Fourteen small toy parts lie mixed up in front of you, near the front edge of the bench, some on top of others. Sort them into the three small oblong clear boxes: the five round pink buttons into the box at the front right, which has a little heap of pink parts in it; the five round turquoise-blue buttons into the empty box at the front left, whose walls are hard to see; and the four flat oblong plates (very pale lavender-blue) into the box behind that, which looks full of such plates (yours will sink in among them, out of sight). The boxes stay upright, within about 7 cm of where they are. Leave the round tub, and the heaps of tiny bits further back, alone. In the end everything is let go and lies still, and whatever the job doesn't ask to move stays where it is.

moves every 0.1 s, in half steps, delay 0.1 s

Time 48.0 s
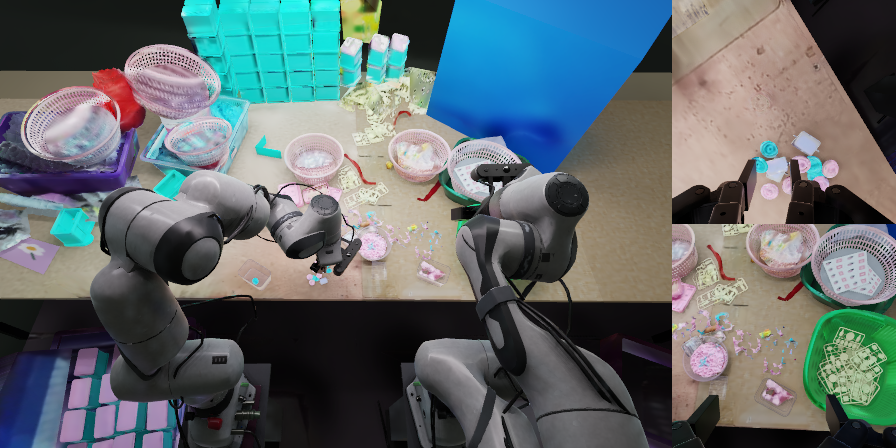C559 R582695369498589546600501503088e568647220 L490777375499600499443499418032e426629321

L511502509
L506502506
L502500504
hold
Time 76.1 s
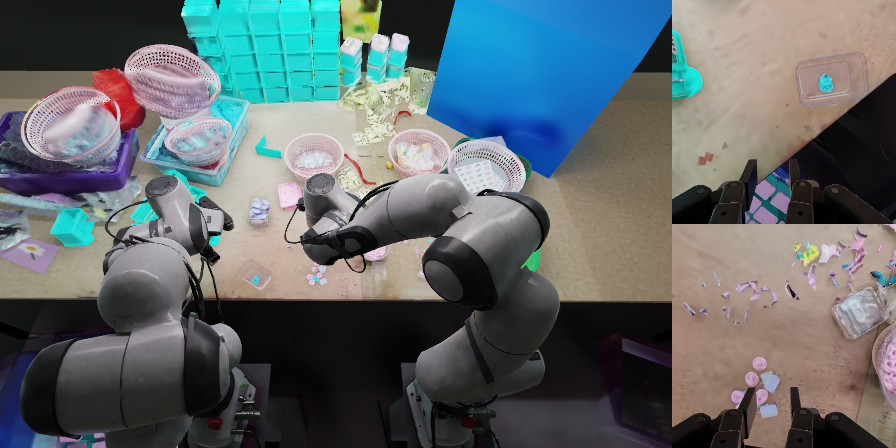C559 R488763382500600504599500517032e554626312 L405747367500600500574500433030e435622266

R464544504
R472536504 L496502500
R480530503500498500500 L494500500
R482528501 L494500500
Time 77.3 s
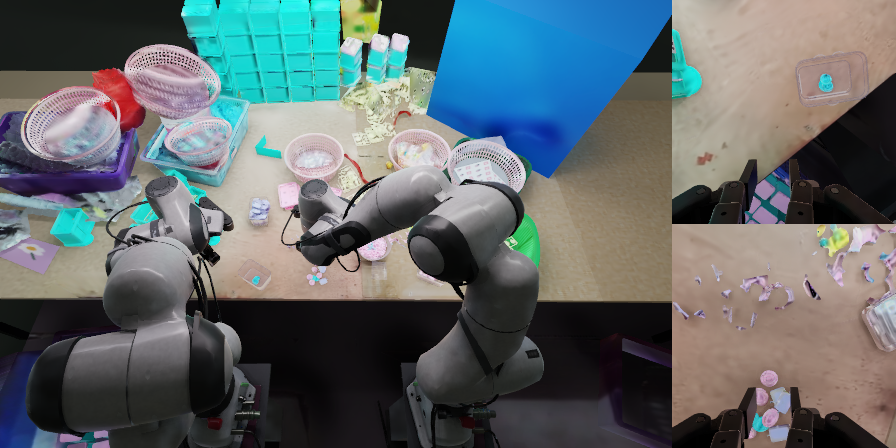C559 R483775383500600499598500518032e551633324 L405747367501600500574500433030e436622267

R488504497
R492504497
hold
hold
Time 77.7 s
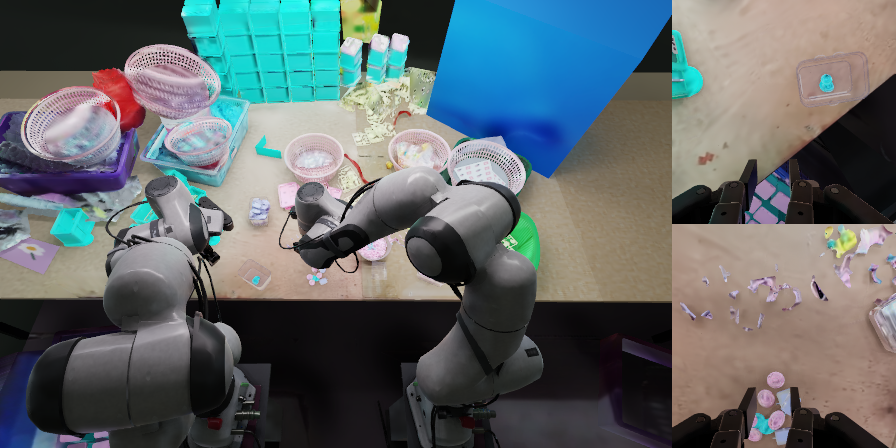C559 R481776383500600501598500518032e550633324 L405747367500600500574500433030e436622267

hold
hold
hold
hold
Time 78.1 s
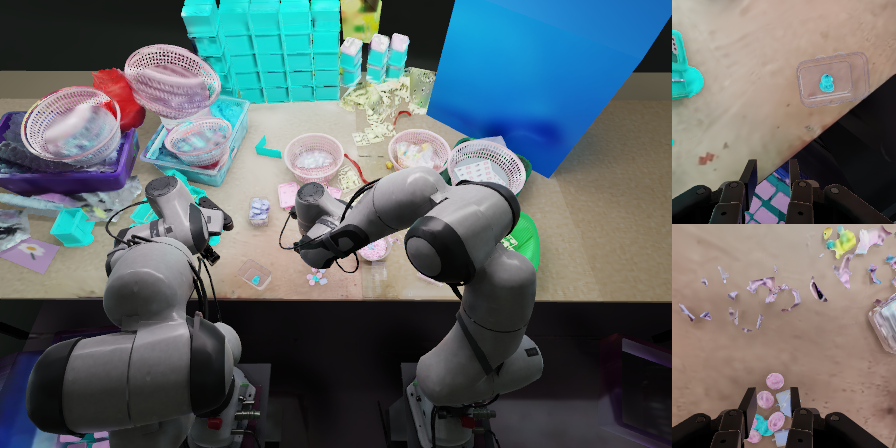C559 R481776383500600501598500518032e550633324 L405747367500600500574500433030e436622267

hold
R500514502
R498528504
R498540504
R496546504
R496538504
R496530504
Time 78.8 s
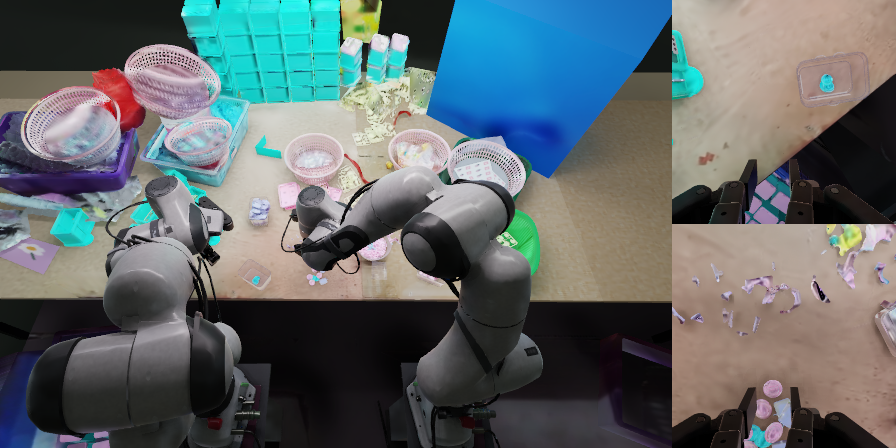C559 R482781383500600501598500518032e549636327 L405747367500600500574500433030e436622267

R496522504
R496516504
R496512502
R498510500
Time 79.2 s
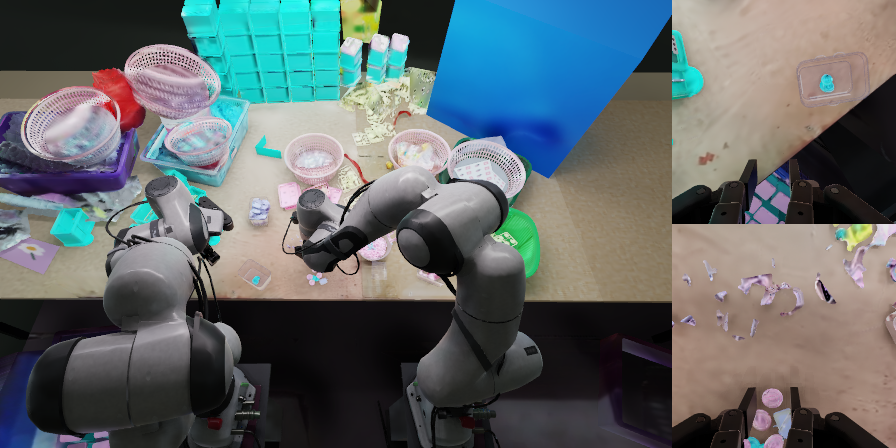C559 R481784384500600500598500518032e548638330 L405747367500600500574500433030e436622267

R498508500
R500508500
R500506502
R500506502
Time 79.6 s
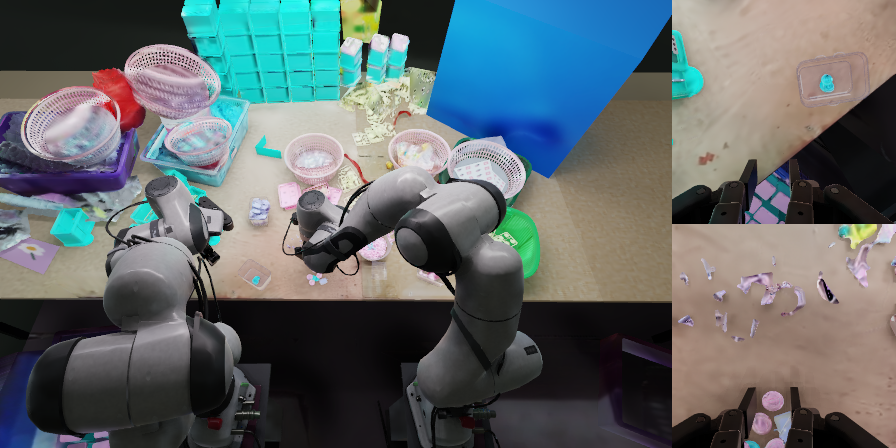C559 R481786384500600500598500518032e547639330 L405747367500600500574500433030e436622267

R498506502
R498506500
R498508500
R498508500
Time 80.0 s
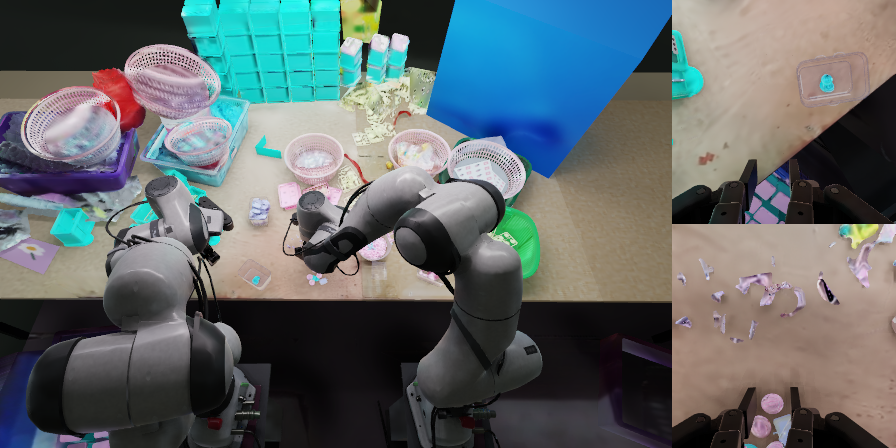C559 R481787384500600500598500518032e547639331 L405747367500600500574500433030e436622267

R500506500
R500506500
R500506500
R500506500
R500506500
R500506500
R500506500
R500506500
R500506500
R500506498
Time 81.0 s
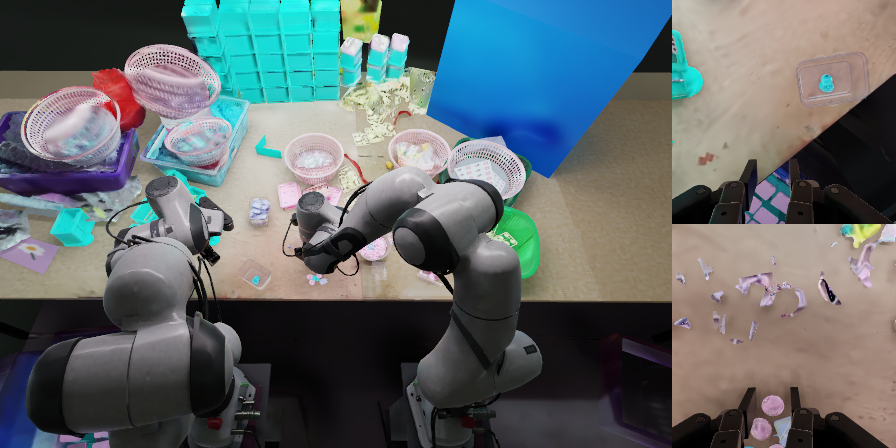C559 R481787384500600501598500518032e547639331 L405747367500600500574500433030e436622267

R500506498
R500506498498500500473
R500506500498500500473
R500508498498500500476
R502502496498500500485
